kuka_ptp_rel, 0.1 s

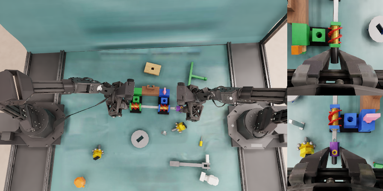R joints -21 -6 54 46 21 -58, 72 -156 58, -8 49 -87, 99 -4 -11, 22. L joints 21 5 38 -42 28 54, 82 86 53, -16 -48 -86, -99 3 17, 15. Camera -159 -6 1039, 28 2 -96, 1 -100 -1

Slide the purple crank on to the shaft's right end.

R: PTP_REL {A1 0.27, A2 0.42, A3 -0.47, A4 -0.26, A5 -0.08, A6 0.52}
R: GRIP(0.0)
L: PTP_REL {A1 -0.29, A2 0.06, A3 -0.17, A4 0.13, A5 -0.27, A6 -0.54}
L: GRIP(0.0)
